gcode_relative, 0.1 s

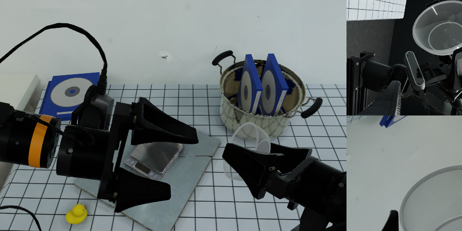R 221 -96 298, 69 69 -22, -46 66 59, 86. L 184 12 329, 2 -95 -32, 17 -31 94, 98. Camera 4 0 620, 67 2 -75, 0 -100 -3

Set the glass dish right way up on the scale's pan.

T1 G91 G1 X-5.8 Y1.7 Z6.8 A1.1 B-2.0 C1.3 S80.1
T2 G91 G1 X-0.5 Y-2.8 Z5.1 A-1.3 B0.9 C0.2 S99.2
